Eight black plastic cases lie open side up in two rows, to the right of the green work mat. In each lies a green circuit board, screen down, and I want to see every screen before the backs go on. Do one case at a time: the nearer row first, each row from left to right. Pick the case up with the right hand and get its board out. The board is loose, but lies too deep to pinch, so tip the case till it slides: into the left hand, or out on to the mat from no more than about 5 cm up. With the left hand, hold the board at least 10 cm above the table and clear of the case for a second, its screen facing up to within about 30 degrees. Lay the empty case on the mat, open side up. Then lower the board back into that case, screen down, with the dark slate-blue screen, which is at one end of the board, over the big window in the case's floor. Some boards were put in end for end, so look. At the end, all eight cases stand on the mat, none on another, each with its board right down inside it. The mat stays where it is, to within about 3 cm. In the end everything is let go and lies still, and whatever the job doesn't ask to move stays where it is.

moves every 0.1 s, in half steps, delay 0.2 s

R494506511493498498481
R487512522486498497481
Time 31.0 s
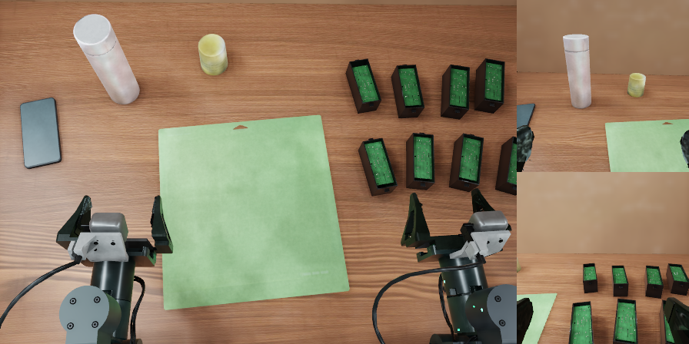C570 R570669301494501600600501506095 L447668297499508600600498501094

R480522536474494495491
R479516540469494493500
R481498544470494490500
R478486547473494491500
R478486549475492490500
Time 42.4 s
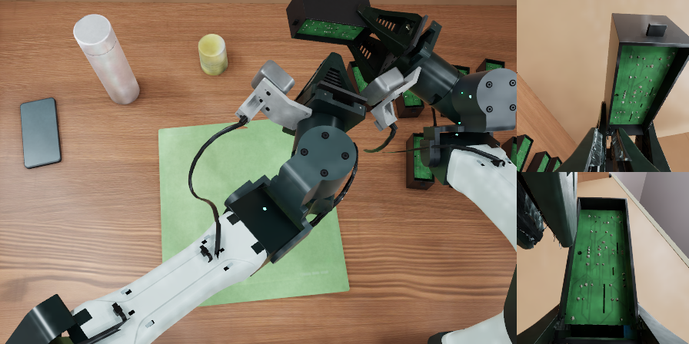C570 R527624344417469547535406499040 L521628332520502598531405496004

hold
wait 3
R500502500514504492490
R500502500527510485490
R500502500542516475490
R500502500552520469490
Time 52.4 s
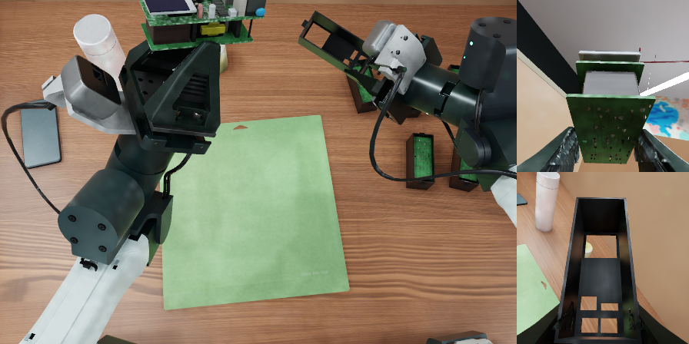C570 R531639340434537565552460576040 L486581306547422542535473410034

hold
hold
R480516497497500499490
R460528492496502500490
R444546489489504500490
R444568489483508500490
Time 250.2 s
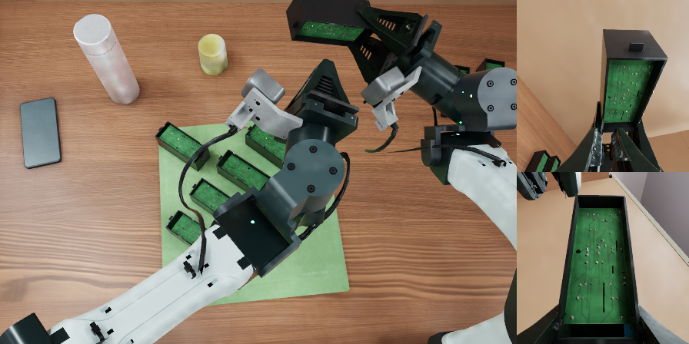C570 R527623344417469546535406500040 L518626328520501598530405495004

L520522514497504503500
L520522514
L517518511
L509506507
L503496503
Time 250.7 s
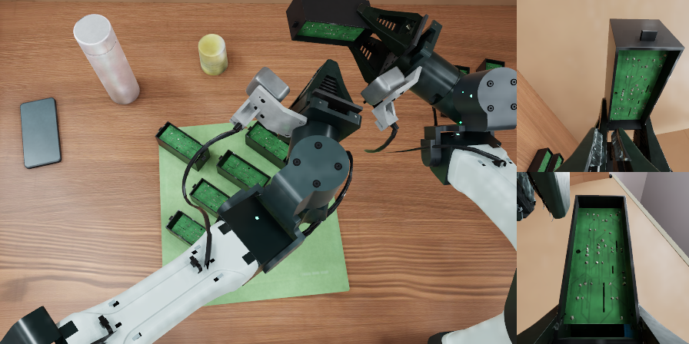C570 R527623344417469546535406500040 L520628329521503598532405496004

L501496502
hold
hold
hold
L500502506499498498500
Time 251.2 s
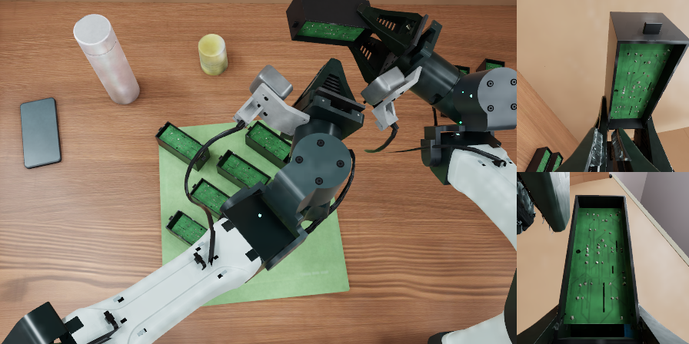C570 R527623344417469546535406500040 L521628330522502597531405495004

L501500513499496496500
L500500517500494496500
L497500514500492496500
L497500508499494498500
L495500504
L493498503
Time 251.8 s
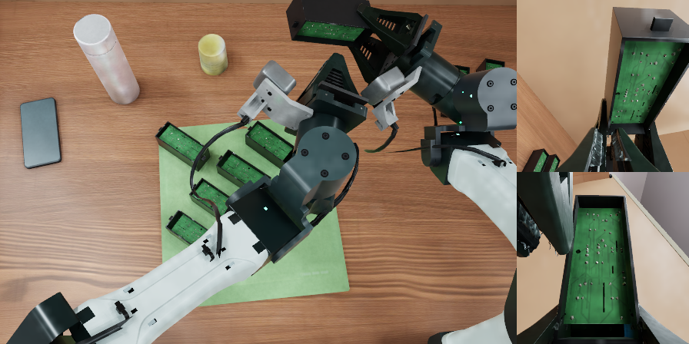C570 R527623344417469546535406500040 L522629332521502598529405496004

L492502501
L492502501
L494502500
L496502500
hold
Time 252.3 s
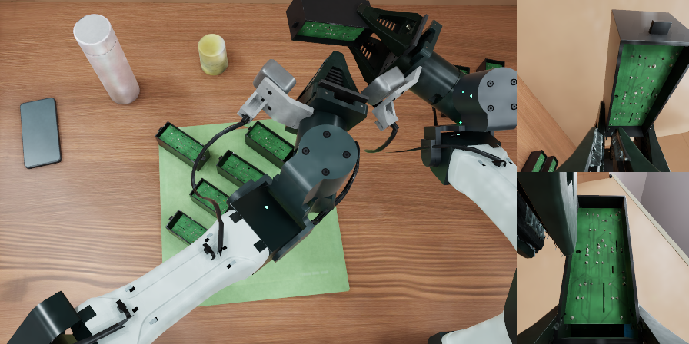C570 R527623344417469546535406500040 L522628332520502598529404496004

hold
hold
hold
R498502501514506492490
R500502500530512484490
R500502500546516476490
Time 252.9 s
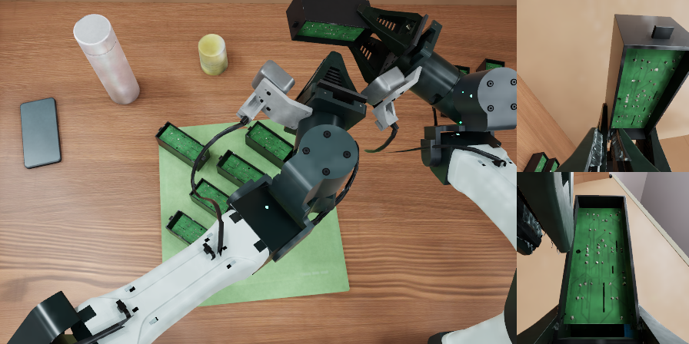C570 R527623344417469546535406500040 L521628332519502598529404496004

R501502502555520470490
R501502502560524466490
R501500502563524465490
R500500500560524466490
R500500500555522470490
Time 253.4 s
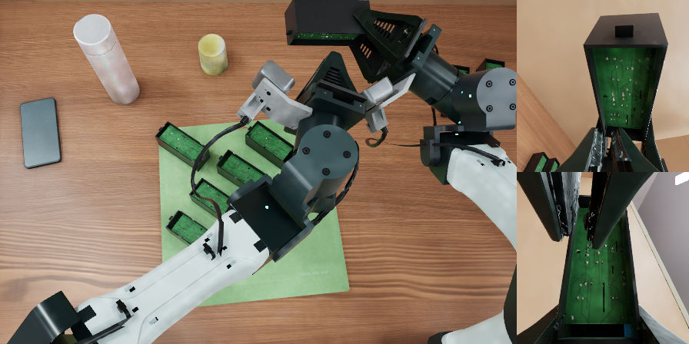C570 R526624343417469546519406472040 L521628332519502598529404496004

R502500499539516478490
R503500501525510486490
R503500501502502499490
R503500501483494511490
R503500501467488519490
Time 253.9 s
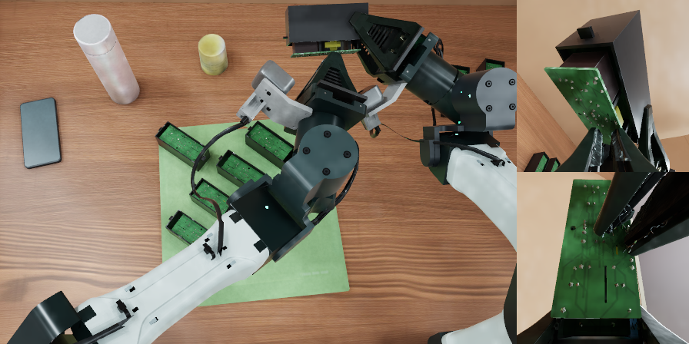C570 R526624343416470545503414448040 L521629332519502598529404497004

R503500501454484526490
R503500501449482528490
R503500501445480530490
R503500501449482528490
R503500501453484527490
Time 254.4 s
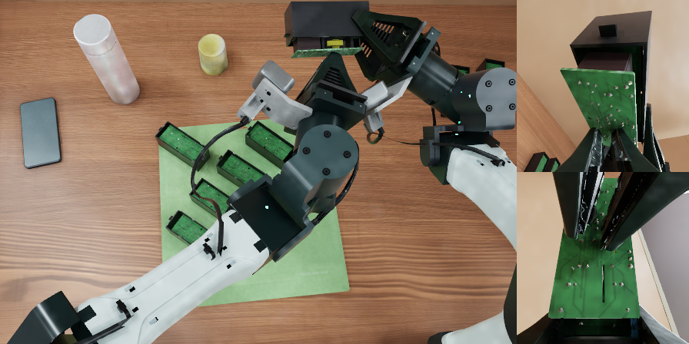C570 R526624343417469546517407468040 L521629332519502598529404497004

R503500501467488519490 L501488497502500499517
R503500501479494512490 L502480493502500499517
R503500501490496506490 L502470493501500497540
R503500501495498504490 L500464496501498497540
L498462494503498497531
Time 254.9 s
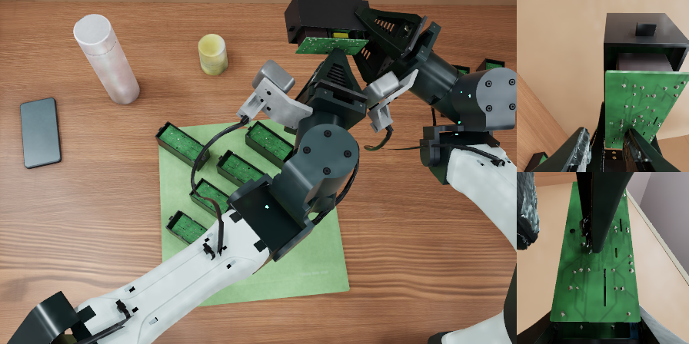C570 R526624344417469546530405491040 L521628333519503598530405497028

L498470494505498496512
L496480495
L496484495
L496484495
L496484500
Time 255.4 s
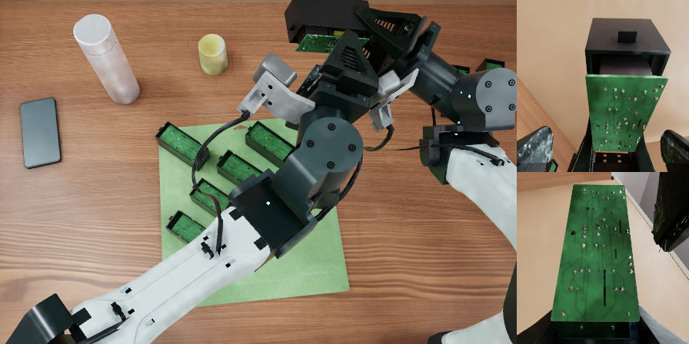C570 R526624344417469546532405493040 L521626333518503598530405497068

L496482506
L495482510
L498486511
L496494519
L496498517
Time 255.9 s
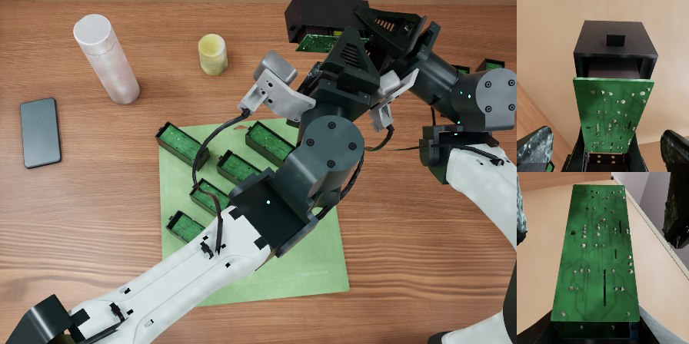C570 R526624344417469546532405493040 L521624333518502598529404496068

L501502513
L505508509
L505508509
L505508509
L505508509
L505508509
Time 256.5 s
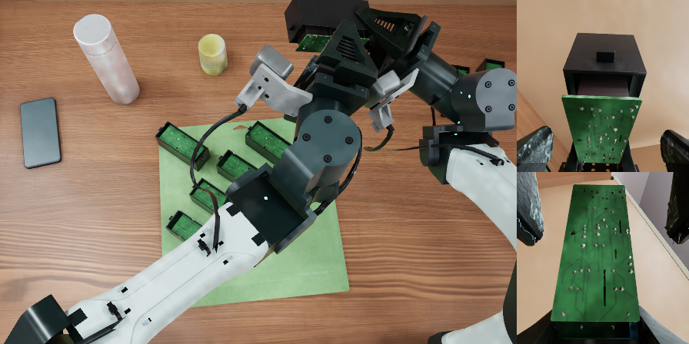C570 R526624344417469546532405493040 L520622334517500598528404496068

L503508507
L501504504
hold
hold
hold
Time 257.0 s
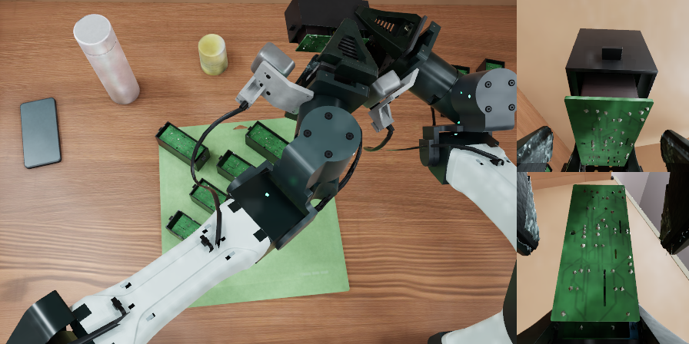C570 R526624344417469546532405493040 L521623335518501598528404496068

L500500500498500501460
L500500500498500501460
L500502500500500500479
L500500500500500500491
L500500500500500500492
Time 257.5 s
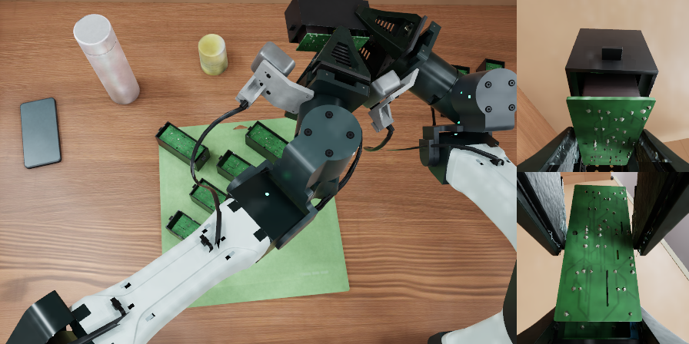C570 R526624344417468546532406493040 L521623335518502598529404496035

L499500498500500500492
L501500491
L503502486
L502504473
L503504464
L502506456
L502506450
L502496439
L502488433
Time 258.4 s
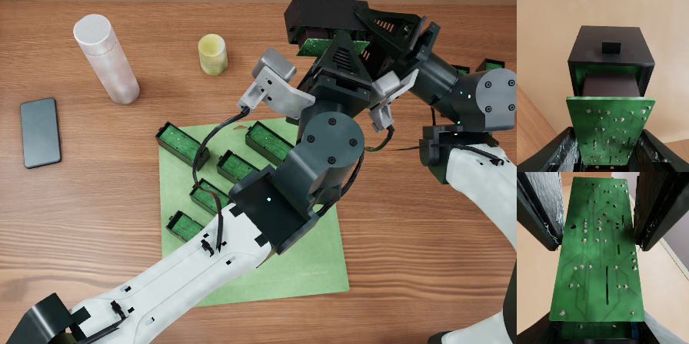C570 R526624343417469545532405493040 L521623334517502599529404497035

R502504499492504501490 L490460431513506495490
R503510497483504500490 L477436436524512489490
R503508497484504502490 L471440453520508490490
R504508488477506502490 L467428455527512492490
R504510483467508504490 L467432459535516495490
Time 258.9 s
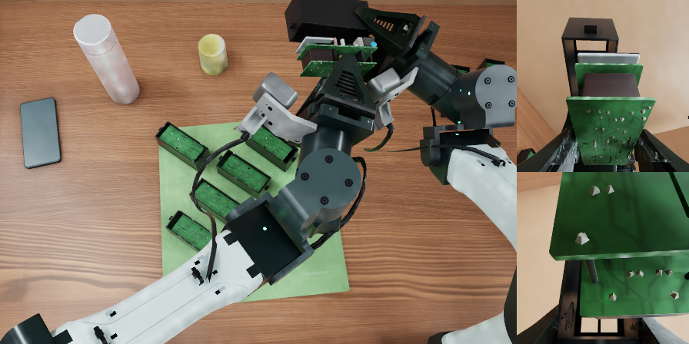C570 R526625345417471548532405498040 L521619324520495598525404490034

R505514479459510505490 L461438460539516502490
R502514478457510506490 L456438464543516507490
R500518478455510507490 L452440465545514510490
R501520480454510507490 L456444465546514514490
R501520480454510509490 L460448464547512516490
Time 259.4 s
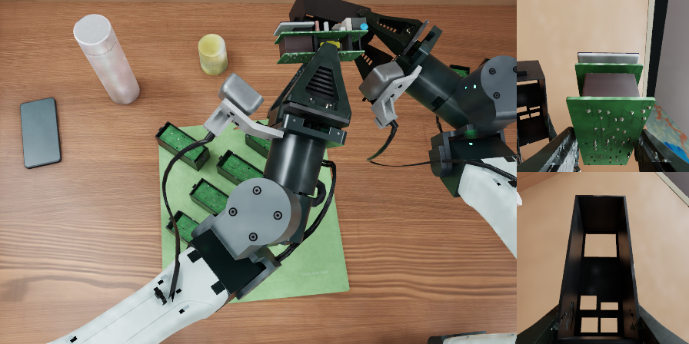C570 R528627345421482558533407517040 L514606319525472593516407467034

R501518480454510509490 L464450463548510518490
R499512481456510509490 L466454462547508522490
R500504483457510510490 L466456462548508524490
R500490483461510511490 L465458460548506524490
R500484483461510511490 L467460459548506524490
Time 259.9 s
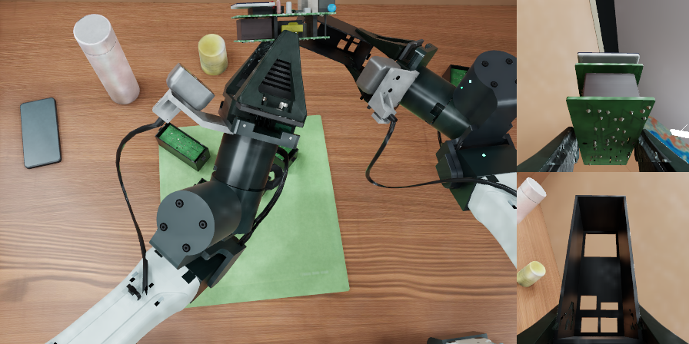C570 R529635343426504567538420546040 L503594315529446579518422440034

R500484483461508511490 L469464458547504527490
R498486484463508510490 L471468460545502528490
R496482484478504509490 L490486468530504523490
R494482485479504508490 L494492474524502523490
R493488483476504509490 L491492478523500521490
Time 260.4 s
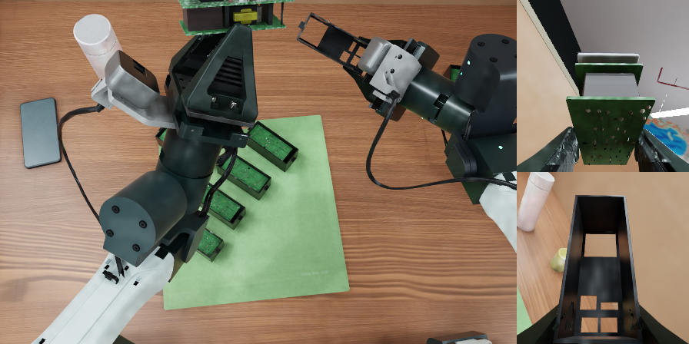C570 R531639343432524569545440566040 L492583311535426558526448419034

R493490483476504509490 L484490481524498518490
R492488486484502508490 L492494486518500514490
R491490488488500507490 L496496489511502513490
R490492487490498506490 L495490487510502509490
R489496487491496504490 L489484483510500505490
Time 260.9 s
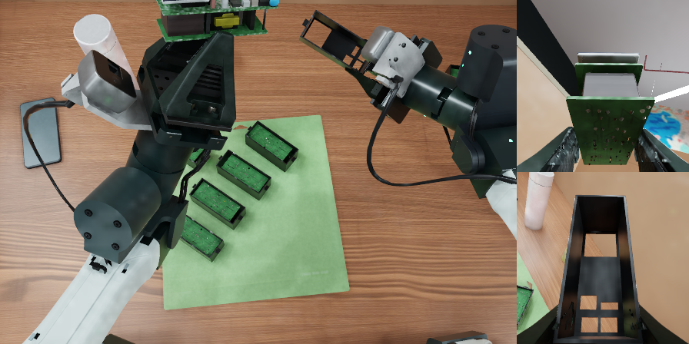C570 R532639342435533569551452571040 L489580308542422546532465412034

R489498487491496504490 L488480479510500503490
R489498489491496504490 L486478480510500503490
R489500489491496504490 L483474479511500502490
R488500492493496505490 L487474477511502500490
R488500492495496504490 L493478477507504497490
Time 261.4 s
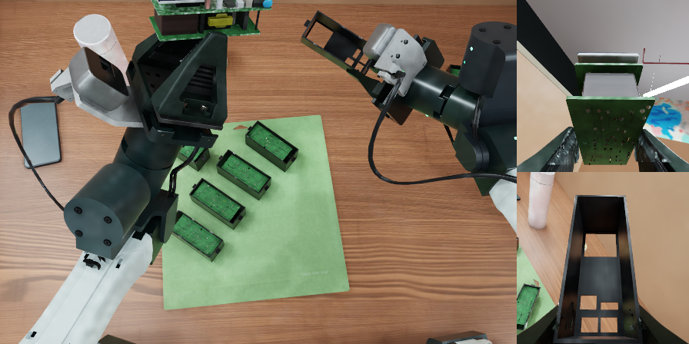C570 R532639341436536568552456573040 L487580308546423544535470411034

R488502492495496504490 L496484480506504498490
R488500492495496504490 L495484481505504496490
R486502492495496504490 L495484483505502496490
R488500492497496503490 L493484483
R492500495 L494486485
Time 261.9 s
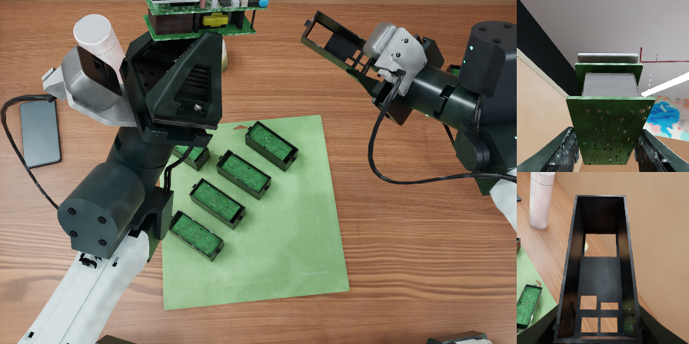C570 R532639341436537567553458574040 L486579308547423542535472411034

R494500496 L496486484
R497500497 L498488488
R497500497 L498494494
hold
hold
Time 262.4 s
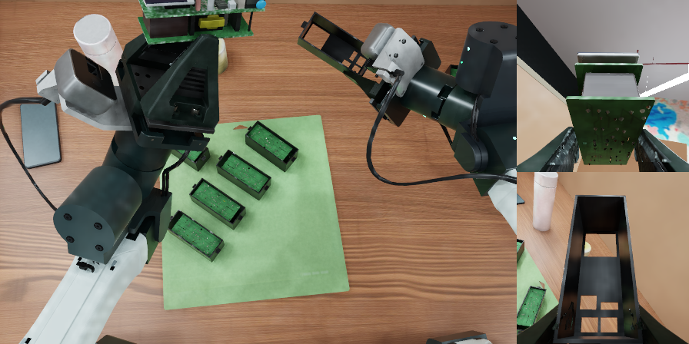C570 R531639340435537566553459575040 L486577306547421540534474410034

hold
hold
R494512479497500499490
R488524458496500500490
R485538433491502499490
R487544422487506501490
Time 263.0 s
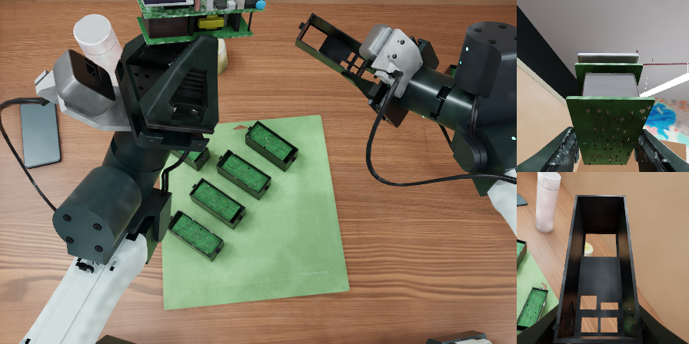C570 R530639340434537565552460575040 L486577305547421540534474410034

R489544423487510501490
R499534449489510500490
R501540452487512499490
R498550445485512499490
R491560428482510498490
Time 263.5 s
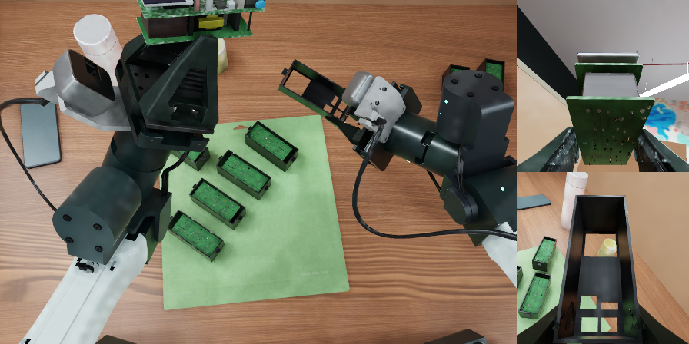C570 R524645325432540562551466579040 L486577305547421540534474410034

R500544451487510499490
R503544454489512498490
R501552446487514499490
R495560431482512498490
R502546454487512499490
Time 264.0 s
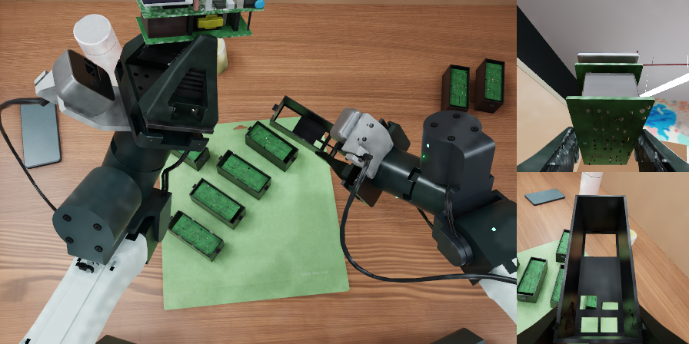C570 R521652313433545559552473581040 L486577305546421540534474410034

R503548458487514499490
R500558451486514497490
R497564437484514498490
R506550461489514498490
R507552463486516497490
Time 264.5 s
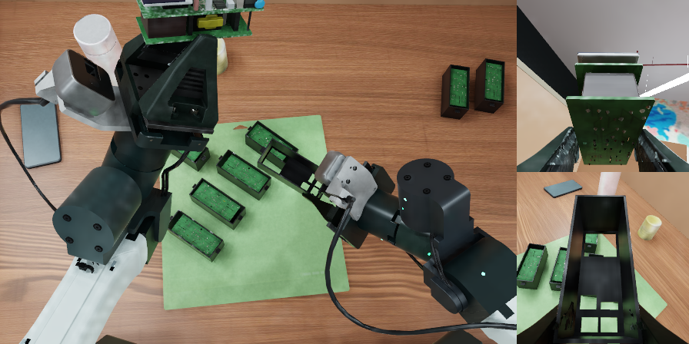C570 R516659300432549555553480583040 L486577305546421540534474410034

R502560456486516497490
R496570441484514498490
R506556466488516496490
R506556472489518498490
R504562466489518498490
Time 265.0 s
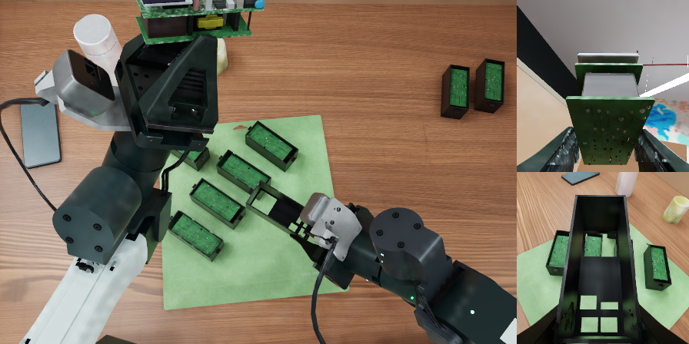C570 R512668287432554550553488584040 L486577305546421540534474410034

R499574453486516497490
R496576463489518500490
R497580471492520501490
R503578480493520498490
R505584492494518496490
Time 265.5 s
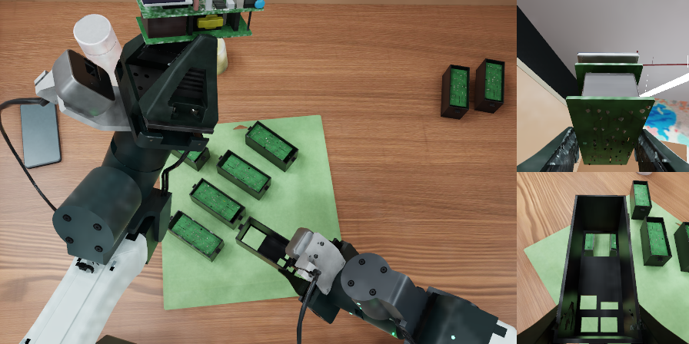C570 R508678277433558546554495584040 L486577305546421540534474410034

R503592501499516496490
R510578505500514494490
R516578507501512491490 L512514519494502502490
R510574515502510495490 L523528536488504502490
R510580515504508494490 L534544545474510506490
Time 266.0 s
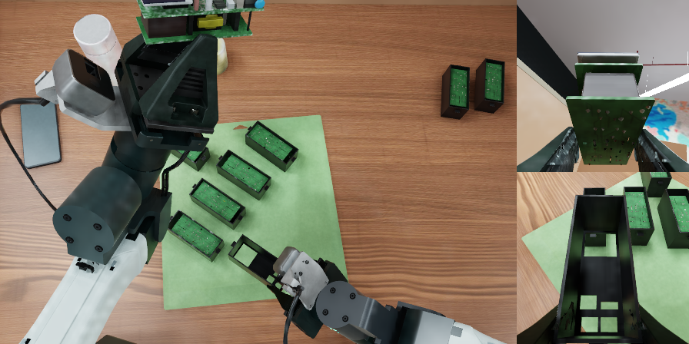C570 R505692273434559546557499582040 L486577306546421540534474410034

R519590510502508489490 L539550539465516505490
R523584508500506489490 L538552522461518504490
R521570511501508491490 L538560509457520506490
R524560508501506491490 L533558491457520504490
R526552507501506491490 L529548476462520502490
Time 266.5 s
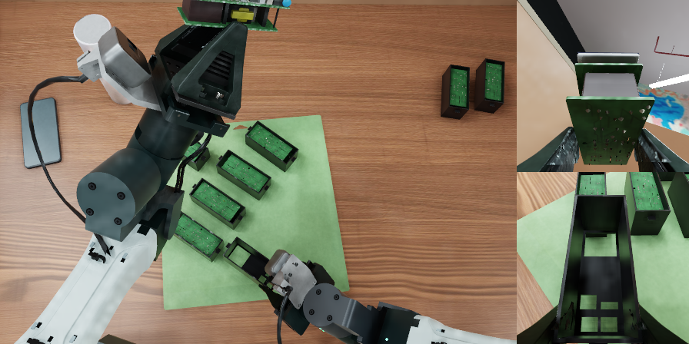C570 R502705274434558548558499581040 L492589316553435555531454416034

R526540507502506493490 L526544466464518501490
R526532507502506493490 L524550469460518503490
R526524507502506493490 L523554465460516501490
R527518509504506494490 L522550463460516501490
R527512509505506496490 L519550460460516501490
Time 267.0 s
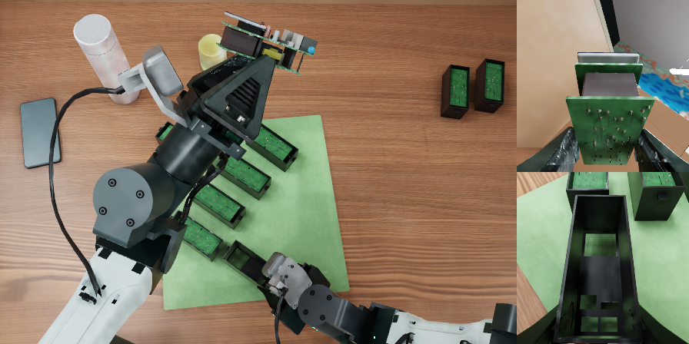C570 R501711275435560547558499582040 L499604315563460567525430434034

R528512506502506495490 L517550461460514501490
R528514506502506495519 L516550459460514501490
R527512509502506495519 L516552459460512501490
R523502504503506497512 L514552460457512500490
R520490501503504497500 L514552460457512500490
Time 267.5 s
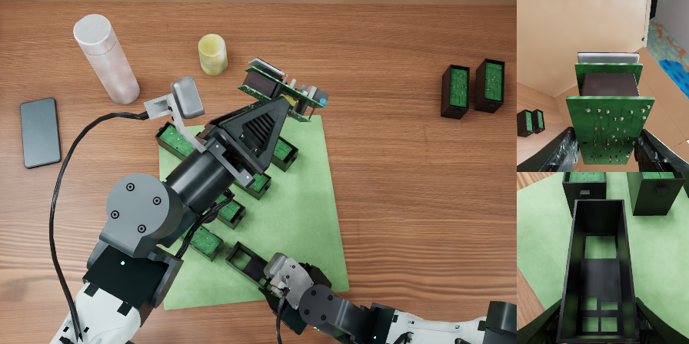C570 R503713275436560548559499581051 L504618309570487570525412458034

R521474494 L514548460457510500490
R522462489 L516544459458510501490
R524452484 L514538460460508501490
R524448480 L513526463463508497490
R536442493504502505500 L513516463464506497490
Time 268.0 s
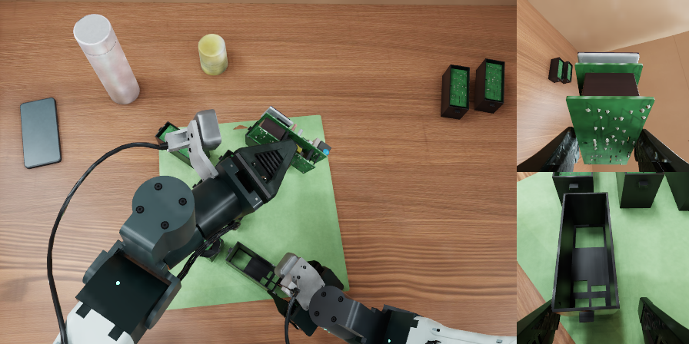C570 R507710274438562549560497580057 L506635303574514566529405488034

R547436510503504507500 L514516460463506497490
R527448515504502509500 L513498472477506496490
R523452525505504509500 L511494479481504495490
R533462534503508503500 L513500478480504497490
R544452547504512505500 L516514475474506499490
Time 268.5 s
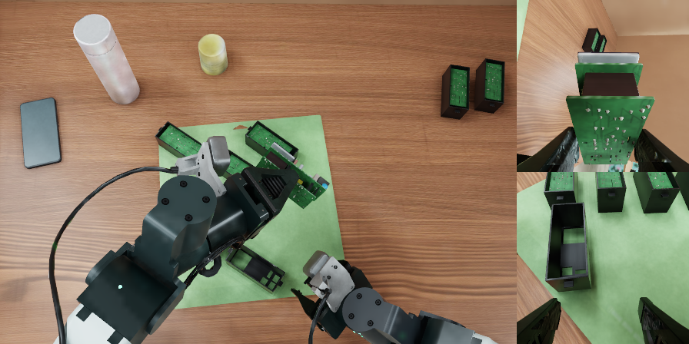C570 R518701274441561552564496577057 L508648297573538556534408518034

R519450533505504509500 L514502482481506496490
R519452533505504507500 L514502482481506496490
R529456540504508505500 L515504477478506498490
R541452555506514504500 L515516473472508500490
R521458537507504506500 L515502479481508496490
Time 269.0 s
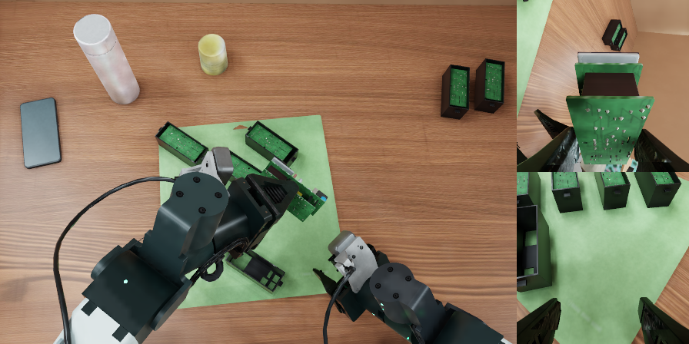C570 R528698282448562559573496568057 L508655294571550549538413533034

R521460537506504504500 L515502479481506496490
R530464544504506505500 L517508476478506498490
R541460557505512502500 L515520473472506500490
R522468539505504502500 L514506480480506499490
R520464541506504504500 L514504480480506499490
